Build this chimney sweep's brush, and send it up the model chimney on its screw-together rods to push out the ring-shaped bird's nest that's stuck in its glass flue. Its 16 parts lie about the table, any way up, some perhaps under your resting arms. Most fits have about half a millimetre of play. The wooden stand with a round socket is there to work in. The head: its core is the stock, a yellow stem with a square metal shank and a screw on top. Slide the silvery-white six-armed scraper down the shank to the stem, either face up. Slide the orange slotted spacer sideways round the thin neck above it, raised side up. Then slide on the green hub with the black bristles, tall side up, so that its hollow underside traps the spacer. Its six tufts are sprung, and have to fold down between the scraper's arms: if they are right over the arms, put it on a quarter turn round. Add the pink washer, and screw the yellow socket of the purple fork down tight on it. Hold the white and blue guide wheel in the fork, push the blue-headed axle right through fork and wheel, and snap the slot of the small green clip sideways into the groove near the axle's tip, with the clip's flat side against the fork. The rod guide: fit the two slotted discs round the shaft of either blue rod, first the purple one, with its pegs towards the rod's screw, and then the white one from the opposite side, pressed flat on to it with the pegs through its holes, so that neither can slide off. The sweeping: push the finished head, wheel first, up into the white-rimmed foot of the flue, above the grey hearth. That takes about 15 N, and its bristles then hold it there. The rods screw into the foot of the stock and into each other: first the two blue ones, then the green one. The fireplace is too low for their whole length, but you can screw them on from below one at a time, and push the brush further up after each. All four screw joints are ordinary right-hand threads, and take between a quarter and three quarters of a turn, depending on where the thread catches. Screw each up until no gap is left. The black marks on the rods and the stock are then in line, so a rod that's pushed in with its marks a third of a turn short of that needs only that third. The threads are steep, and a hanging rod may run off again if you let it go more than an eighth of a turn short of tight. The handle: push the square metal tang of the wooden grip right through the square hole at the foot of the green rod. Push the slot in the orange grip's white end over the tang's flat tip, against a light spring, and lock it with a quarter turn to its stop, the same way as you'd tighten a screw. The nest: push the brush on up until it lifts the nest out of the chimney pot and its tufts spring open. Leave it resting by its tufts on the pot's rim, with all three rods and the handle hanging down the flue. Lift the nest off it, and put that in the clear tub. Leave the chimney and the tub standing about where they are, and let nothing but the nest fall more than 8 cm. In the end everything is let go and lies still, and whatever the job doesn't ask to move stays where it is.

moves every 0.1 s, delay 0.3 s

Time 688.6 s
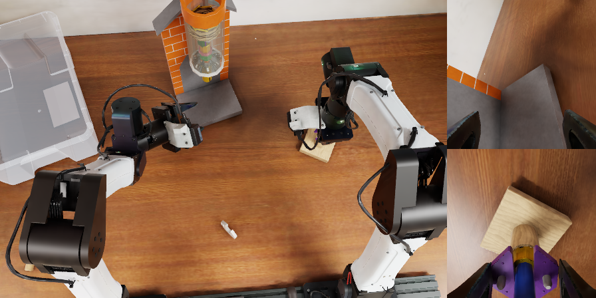C569 R560707339503600501492499600047 L485699349577534555521567429060

R499503498
R499503498
R499503499
R499503498
R499503499
R499502498
R499502498
R499502498
R499502499
R499502499
R499502499
R499502498
R499502499
R499501499
R499501498
R499501499499500501520
R499501499499500501520
R499501499499500500513
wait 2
